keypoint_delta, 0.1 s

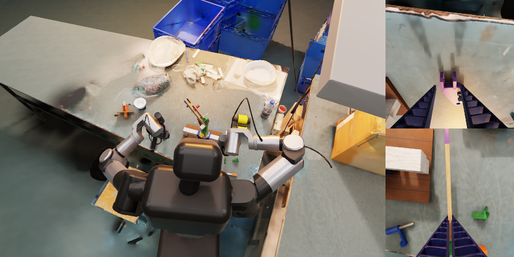R 212 1161 477, 4 97 26, 99 0 -15, 6. L -179 1185 602, 6 98 19, -95 0 30, 43. Camera 1221, 1 87 49, 100 -1 0

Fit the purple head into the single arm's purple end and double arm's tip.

R500500500506500499495500501 L500508501495499502504499499
